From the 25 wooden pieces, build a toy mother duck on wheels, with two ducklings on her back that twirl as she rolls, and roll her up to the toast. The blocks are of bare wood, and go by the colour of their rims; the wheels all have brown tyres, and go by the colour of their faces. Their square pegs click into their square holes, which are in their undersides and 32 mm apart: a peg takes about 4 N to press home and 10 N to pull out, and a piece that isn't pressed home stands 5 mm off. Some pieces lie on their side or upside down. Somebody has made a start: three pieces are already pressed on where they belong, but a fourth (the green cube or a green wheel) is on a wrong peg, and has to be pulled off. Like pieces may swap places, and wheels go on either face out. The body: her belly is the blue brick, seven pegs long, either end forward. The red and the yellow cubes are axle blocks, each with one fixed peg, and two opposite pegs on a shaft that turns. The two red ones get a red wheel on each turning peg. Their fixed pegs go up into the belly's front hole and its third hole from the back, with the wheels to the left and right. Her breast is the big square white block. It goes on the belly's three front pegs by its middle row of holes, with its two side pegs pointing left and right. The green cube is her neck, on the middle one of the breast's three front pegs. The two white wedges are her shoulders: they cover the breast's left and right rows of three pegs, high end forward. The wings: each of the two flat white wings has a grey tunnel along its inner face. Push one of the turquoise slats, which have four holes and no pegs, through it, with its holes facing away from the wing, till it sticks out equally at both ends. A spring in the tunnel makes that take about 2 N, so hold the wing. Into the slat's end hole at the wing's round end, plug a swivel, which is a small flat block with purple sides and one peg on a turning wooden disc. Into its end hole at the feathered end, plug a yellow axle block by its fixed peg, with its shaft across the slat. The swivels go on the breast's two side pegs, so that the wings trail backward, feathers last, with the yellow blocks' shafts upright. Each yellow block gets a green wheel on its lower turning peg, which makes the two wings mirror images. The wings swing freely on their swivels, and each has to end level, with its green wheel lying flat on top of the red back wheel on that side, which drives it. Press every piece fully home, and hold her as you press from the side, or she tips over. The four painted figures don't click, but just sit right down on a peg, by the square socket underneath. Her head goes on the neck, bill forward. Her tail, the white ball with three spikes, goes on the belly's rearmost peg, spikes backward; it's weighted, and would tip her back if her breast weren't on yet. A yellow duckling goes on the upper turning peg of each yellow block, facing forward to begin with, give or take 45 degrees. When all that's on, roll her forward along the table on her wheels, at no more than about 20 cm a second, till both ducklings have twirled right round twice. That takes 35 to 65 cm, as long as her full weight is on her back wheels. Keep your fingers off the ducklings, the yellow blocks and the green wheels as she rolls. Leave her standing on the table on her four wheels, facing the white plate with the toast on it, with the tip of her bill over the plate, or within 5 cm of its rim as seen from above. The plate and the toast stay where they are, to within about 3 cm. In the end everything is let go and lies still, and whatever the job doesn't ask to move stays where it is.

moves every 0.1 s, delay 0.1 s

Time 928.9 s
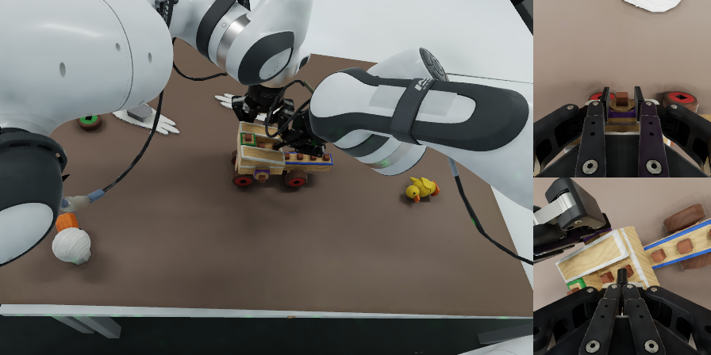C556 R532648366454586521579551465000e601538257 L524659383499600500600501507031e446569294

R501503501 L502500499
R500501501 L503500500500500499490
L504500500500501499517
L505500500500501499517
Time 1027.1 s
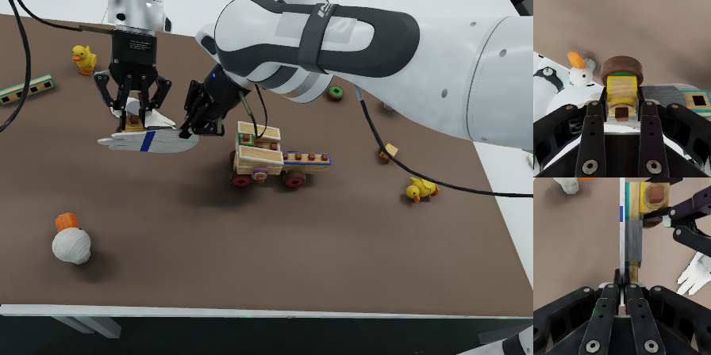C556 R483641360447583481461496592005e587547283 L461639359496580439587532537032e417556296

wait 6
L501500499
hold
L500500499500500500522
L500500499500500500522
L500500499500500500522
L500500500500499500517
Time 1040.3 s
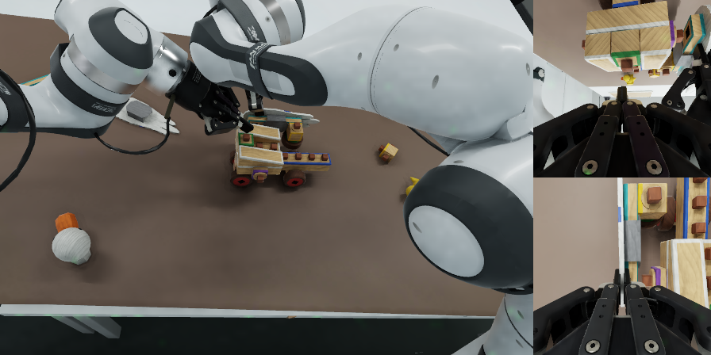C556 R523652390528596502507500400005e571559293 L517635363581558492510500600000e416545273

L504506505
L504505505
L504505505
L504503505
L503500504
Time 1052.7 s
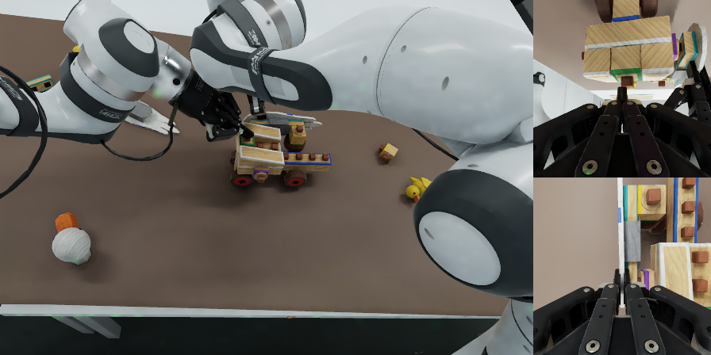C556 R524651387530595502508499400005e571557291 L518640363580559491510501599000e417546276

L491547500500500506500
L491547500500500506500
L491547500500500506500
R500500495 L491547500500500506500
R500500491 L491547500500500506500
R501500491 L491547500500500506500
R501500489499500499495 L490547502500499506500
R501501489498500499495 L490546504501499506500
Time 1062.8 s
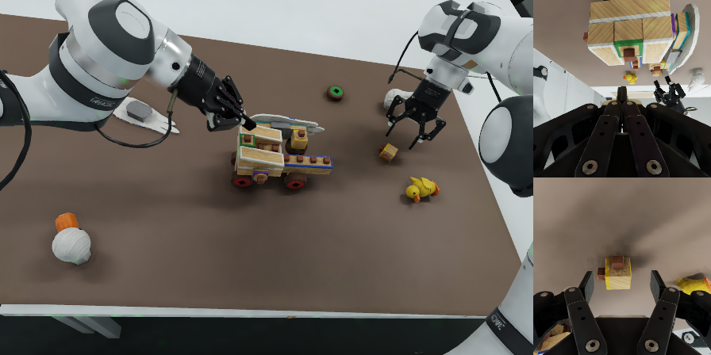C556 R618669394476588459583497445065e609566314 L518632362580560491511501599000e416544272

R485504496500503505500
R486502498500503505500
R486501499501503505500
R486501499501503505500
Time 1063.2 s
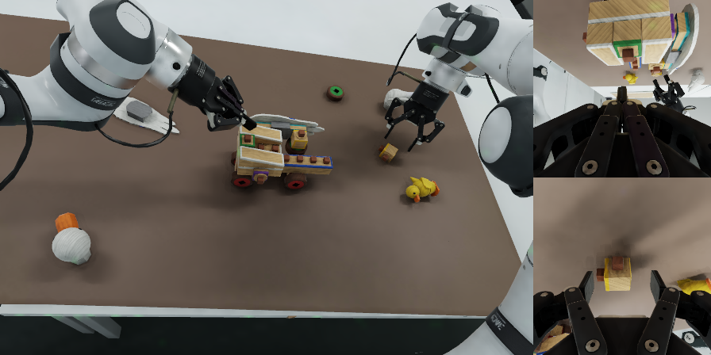C556 R618670393475587458583497444065e609566314 L519632362580560491511501599000e416544272

R486501499501503505500
R489500498500502504500
R493499498
R496498498
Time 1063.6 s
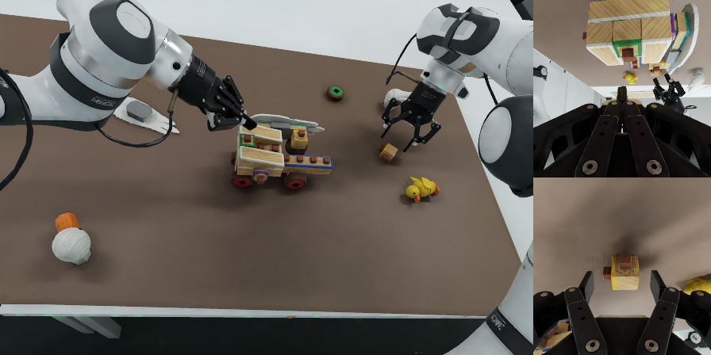C556 R615671393471586459582500443065e609566314 L519632362580560491511501599000e416544272

R498498499
R499498499
R500498499
R500498499
R500498499
R500498499
R500498499
R500498498
R500499498
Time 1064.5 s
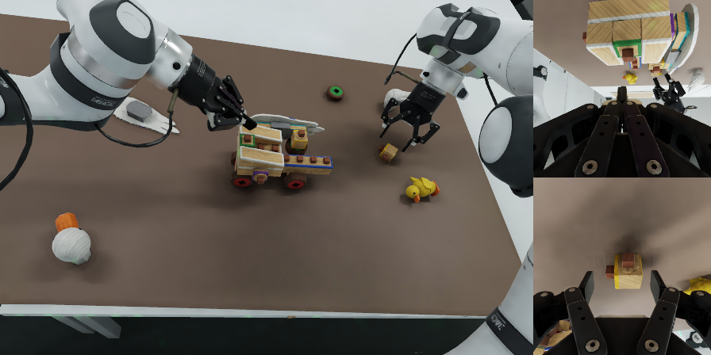C556 R614671393471586459582501442065e609566314 L519632362580560491511501599000e416544272

hold
hold
hold
hold
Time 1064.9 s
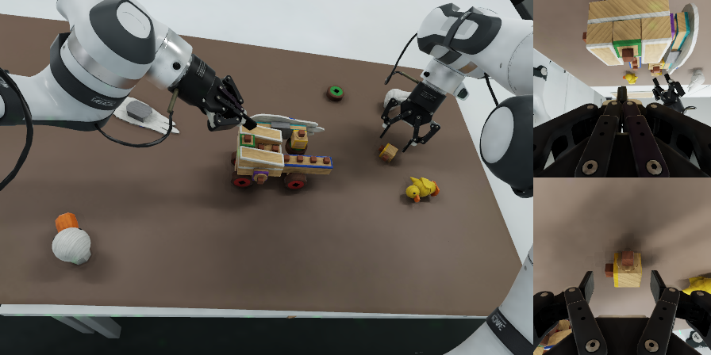C556 R614671392470586459582501442065e609566313 L519632362580560491511501599000e416544272

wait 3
R499504498
R498509496
R498509496
R498510496
R498510497
R497510497502500499500
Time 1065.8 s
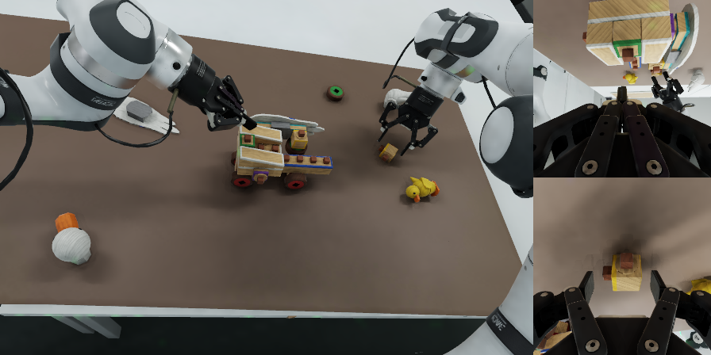C556 R614673391470586458582500442065e608566313 L519632362580560491511501599000e416544272

R498507498
R497506498
R497506497
R497506498
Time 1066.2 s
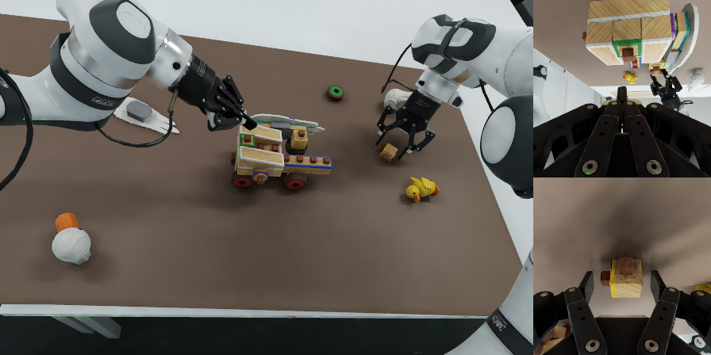C556 R613675390470586459582501442065e608565313 L519632362580560491511501599000e416544272

R498506499
R498505499
R499503500
R499502501
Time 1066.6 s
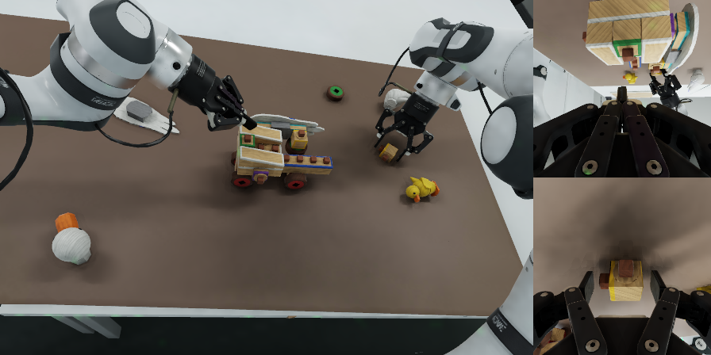C556 R613677389470586459582501442065e608565313 L519632362580560491511501599000e416544272

R499501502
R499501502
hold
hold
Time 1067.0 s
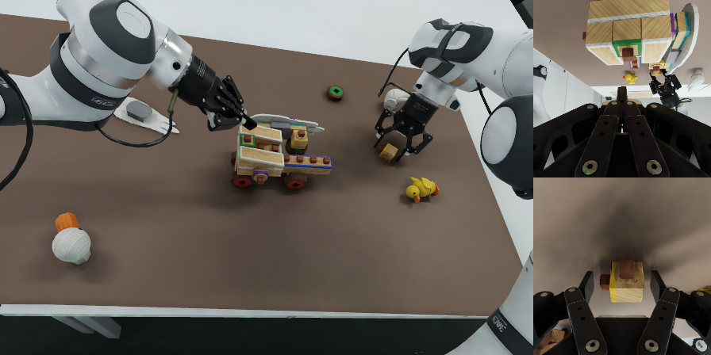C556 R612677389471587460582501443065e608565313 L519632362580560491511501599000e416544272

R501500500500501499460
R501500500500501499460
R501500500500501499460
R501500500499501500460
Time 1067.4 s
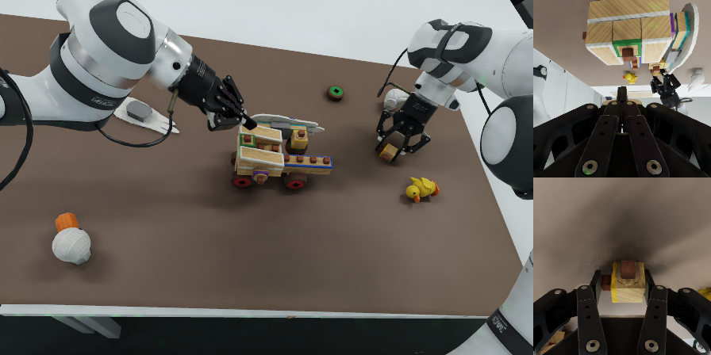C556 R612677389471587460582501443043e608565312 L519632362580560491511501599000e416544272

R500500500499501500460
R500500500499501500460
R500500500499501500460
hold
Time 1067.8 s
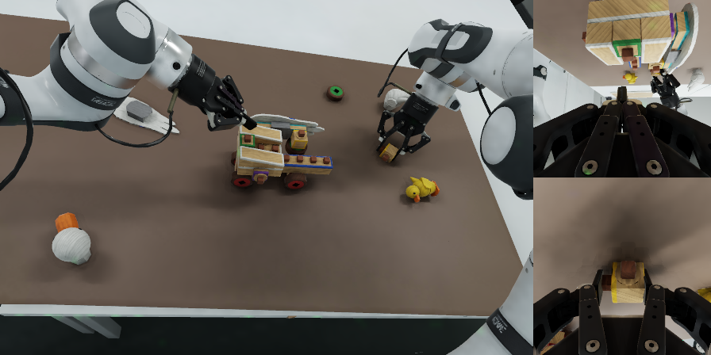C556 R613677389471587460582501442043e607565312 L519632363580560491511501599000e416544272

hold
hold
hold
hold
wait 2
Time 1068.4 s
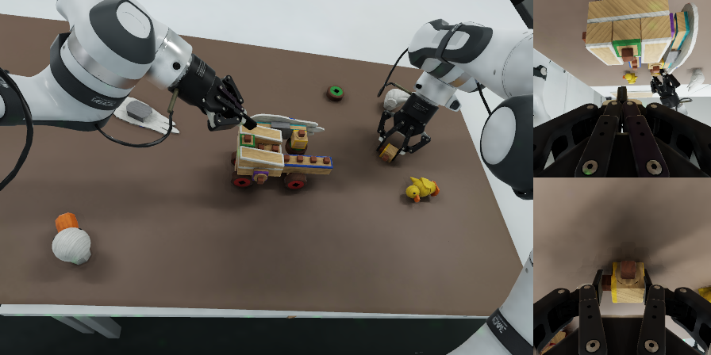C556 R612677389471587460581500442043e608565312 L519632363580560491511501599000e416544272

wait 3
R500497501
R500493501
R497482507504498503490
R494472513507496506490
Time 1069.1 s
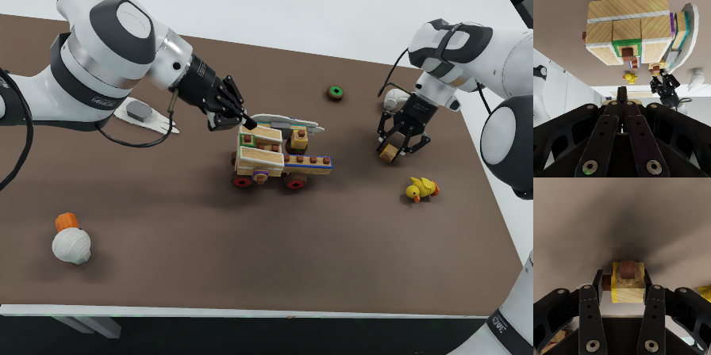C556 R612676389470587460581501442043e608564312 L519632363580560491511501599000e416544272

R486461526516490514490
R479453536524484521490
R475458543534478526490
R475466547542476529490
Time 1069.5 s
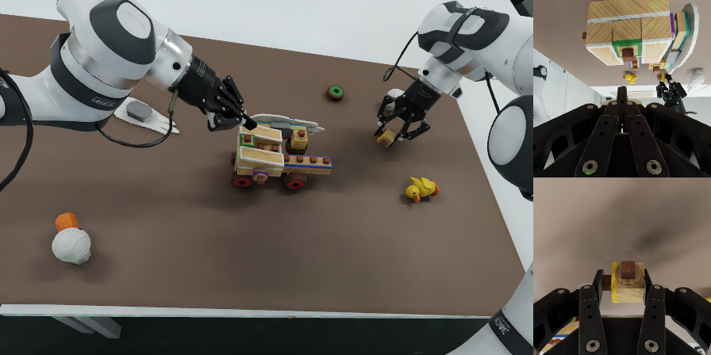C556 R605665399459587472585526454043e609562310 L519632362580560491511501599000e416544272

R477480546550474528490
R478491541555474527490
R479498535558475522490
R480499529557479517490
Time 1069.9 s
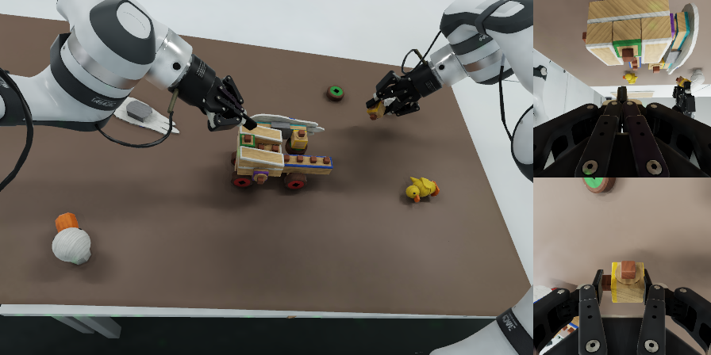C556 R597660416435576503576565501043e613560308 L519632362580560491511501599000e416544272

R485498519544485510490
R485497519544488506490
R489495513533492502490
R487495517539492502490
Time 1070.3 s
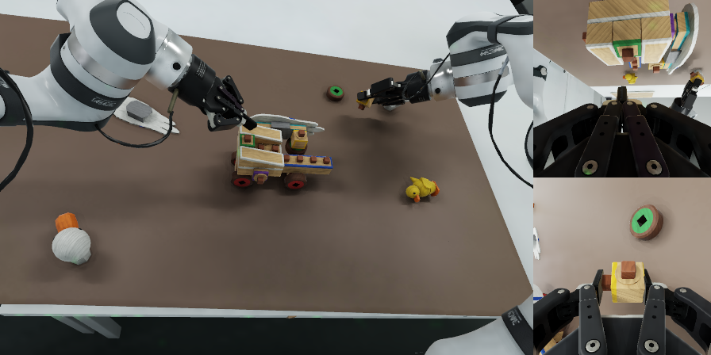C556 R592660424425561526565564541043e616560307 L519632362580560491511501599000e416544272

R491496512531494501490
R485498524539494500490
R480500536545495500490
R477504541543496499490
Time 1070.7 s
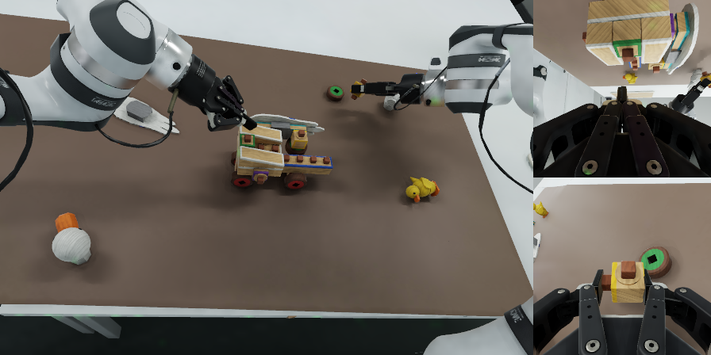C556 R586657432421544542560545567043e618561308 L519632362580560491511501599000e416544272

R479509541536498498490
R488512532524499497490
R496511523514500497490
R501515514508500498490
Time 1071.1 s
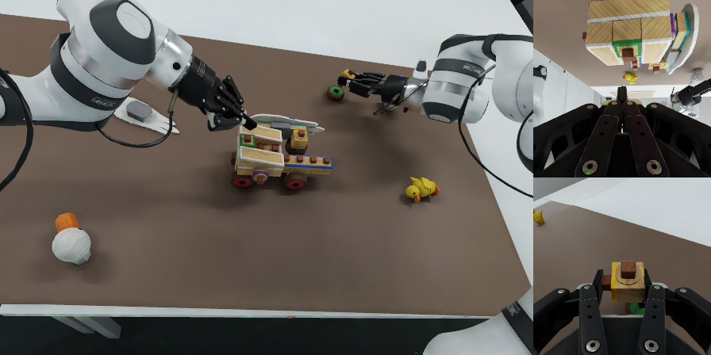C556 R580659440420531551558524578043e619566313 L519632362580560491511501599000e416544272

R503517509505501498490
R503518506504501498490
R503518505503501499490
R502513505
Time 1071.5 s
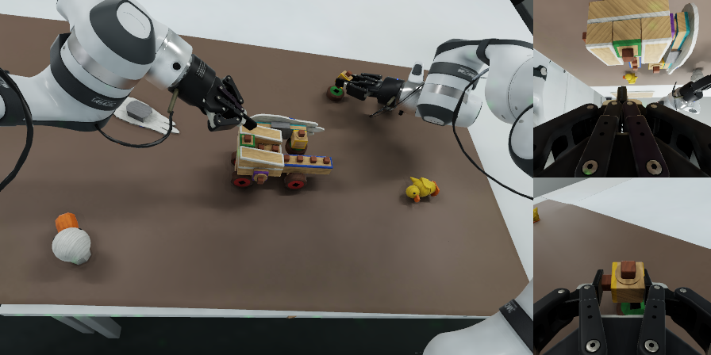C556 R580662441420530552559522578043e619569315 L519632362580560491511501599000e416544272

R502509505
R502506505
R502504505
R502504504
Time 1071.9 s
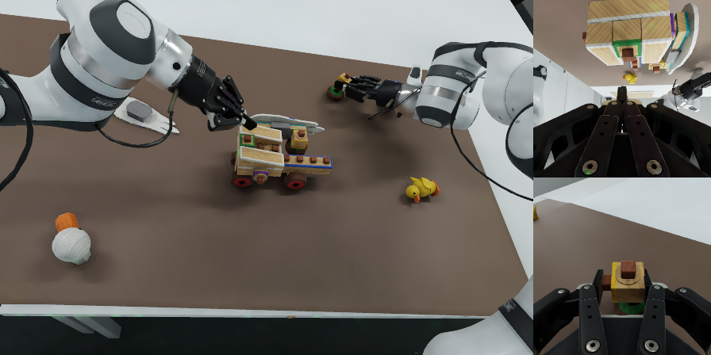C556 R580664442420530552559521578043e620570316 L519632362580560491511501599000e416544272

R502505504
R501505502
R500503501
hold
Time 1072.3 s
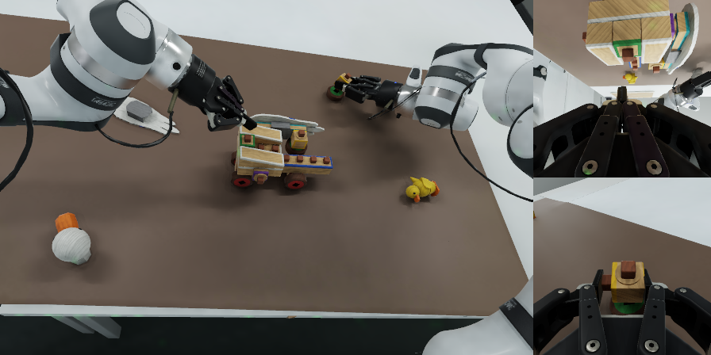C556 R581665442420529553559520578043e621571316 L519632362580560491511501599000e416544272

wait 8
R500502499
R499504499
R499506499
R499508498
R499510498
R499511499
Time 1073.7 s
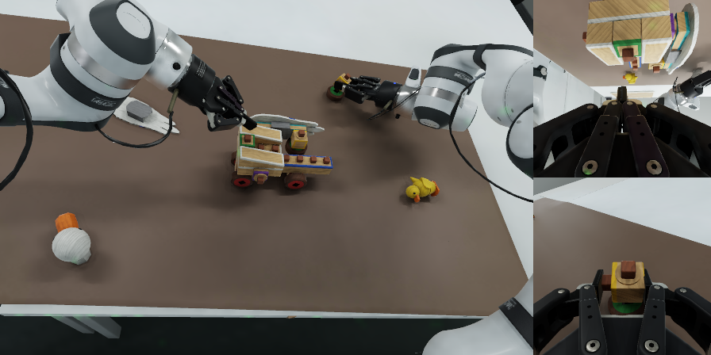C556 R581666443421529553559520578043e621571316 L519632362580560491511501599000e416544272

R499510499
R499507499
R499505500
R499504500
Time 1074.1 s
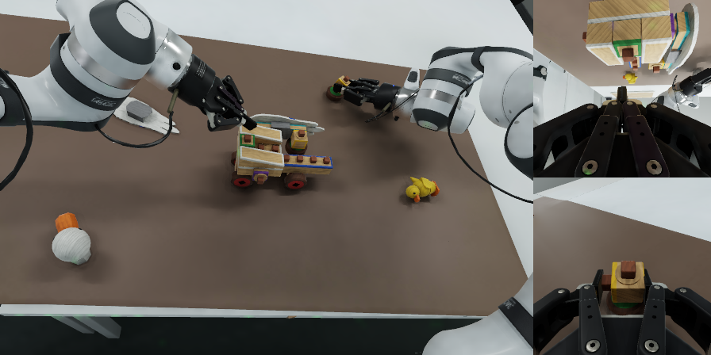C556 R581667442421529553559519578043e621572317 L519632362580560491511501599000e416544272

R499504500
R499504500
R499504500
R499504500
R501504500500499496490
R503504501500499493490
R503504501500499490490
R503505500500499487490
R502505497500499486490
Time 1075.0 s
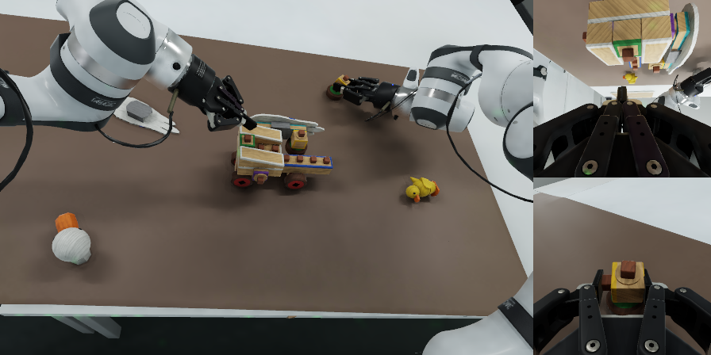C556 R580667444422532554561515578043e620572317 L519632362580560491511501599000e416544272

R502505494499499485490
R502506492499499484490
R502506490499498484490
R501506488499498484490
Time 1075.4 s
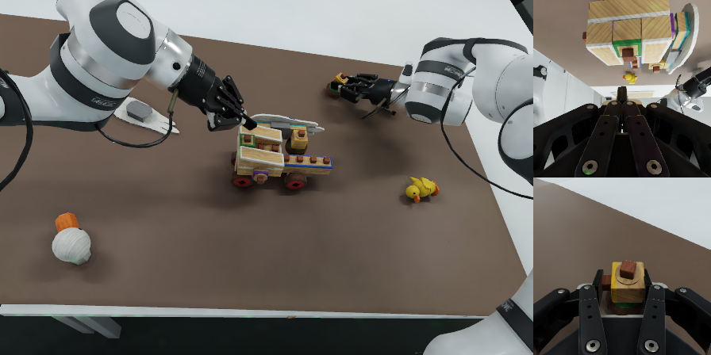C556 R580668446427539556563507577043e617570316 L519632362580560491511501599000e416544272

R501506487498498484490
R502504486498497487490
R503503485498497491490
R504501485498497494490
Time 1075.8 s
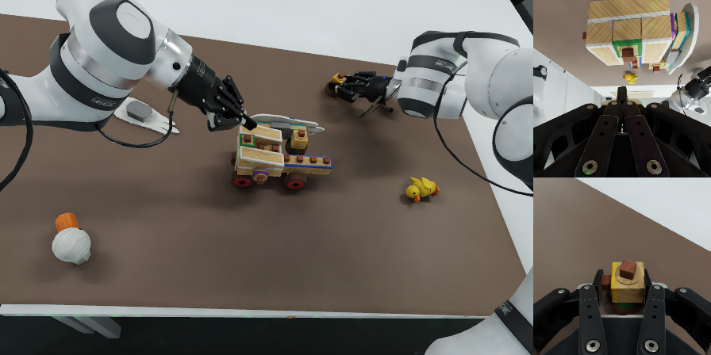C556 R579669446431546557564500577043e614569316 L519632362580560491511501599000e416544272

R504501485497497495490
R504501485497497495490
R504501485497498495490
R504501486497499497490
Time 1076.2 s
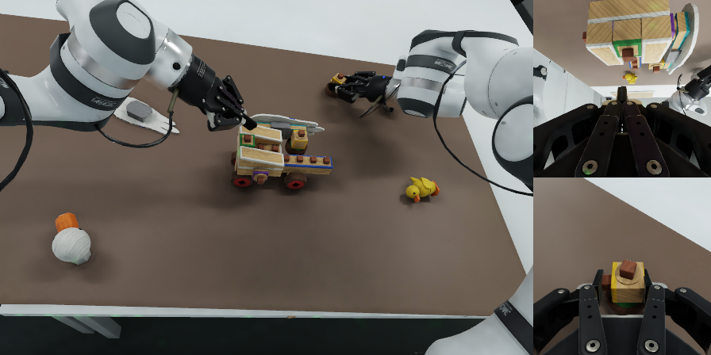C556 R579669445432547555562498578043e614568315 L519632362580560491511501599000e416544272

R503500489497500498490
R502500492
R500500497
hold
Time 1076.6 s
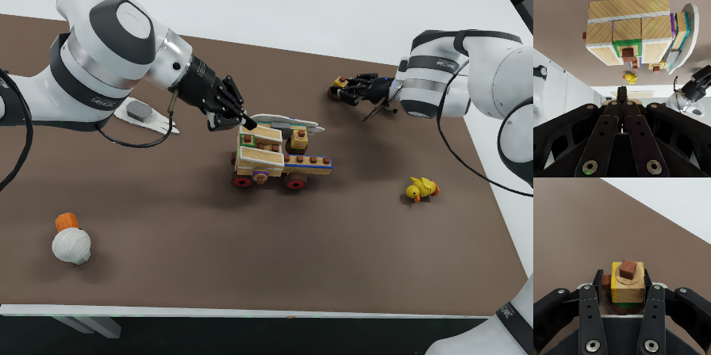C556 R580669442433550554562499578043e613566314 L519632362580560491511501599000e416544272

R499501502
R499501503
R499501503
R499501503
R499501503
R499501503
R499501503
R499503501
R500506499500499500490
R501511498
R501516497499499499490
R502521496
